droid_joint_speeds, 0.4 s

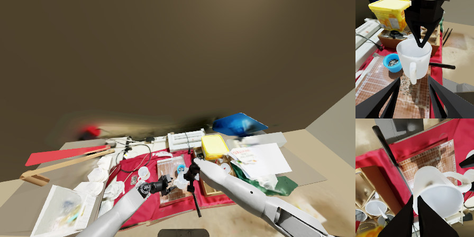R joints -22 -29 59 92 57 30 73, 417 -21 205, -6 15 -99, 16 98 14, 8. L joints -5 41 -38 -94 14 3 30, 393 88 205, 32 -79 -53, -92 -38 0, 55. Torso joints -36. Base. Camera 154 59 1031, 74 0 -67, 0 -100 0

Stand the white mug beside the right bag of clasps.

[0.00, 0.00, 0.00, 0.00, 0.00, 0.00, 0.00, 1.00, 0.04, -0.06, -0.03, 0.06, -0.03, 0.00, 0.00, 0.37, 0.000, 0.000, 0.000, 0.000]
